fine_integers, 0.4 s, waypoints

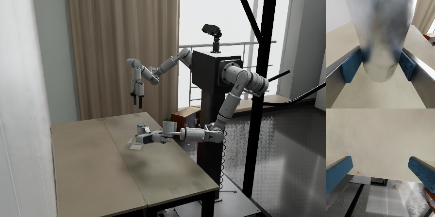R 417 -395 180, 3 6 -100, 13 -99 -5, 94. L 518 52 139, 19 -93 -31, -98 -20 0, 50. Camera 946 1615 908, -32 -88 -34, -94 34 0
41705,-39459,17989,-30777,-1985,-497,9400,51800,5169,13935,16104,-13066,11662,5000

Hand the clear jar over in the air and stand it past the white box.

44258,-29551,16627,-27725,-7269,-1909,9400,51874,5169,14153,16182,-13095,11581,811
